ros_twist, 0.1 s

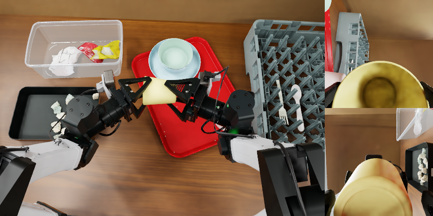R 343 -31 203, 37 93 -1, -2 0 -100, 88. L 352 28 206, 64 -77 -1, 1 0 100, 75. Camera 27 -31 817, 40 2 -91, 5 -100 0

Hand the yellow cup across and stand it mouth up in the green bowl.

right_twist: {linear: {x: -0.006, y: -0.021, z: 0.001}, angular: {x: 0.00, y: 0.00, z: 0.00}}
right_gripper: {position: 0.088}
left_twist: {linear: {x: -0.002, y: -0.004, z: -0.002}, angular: {x: 0.00, y: 0.00, z: 0.00}}
left_gripper: {position: 0.070}
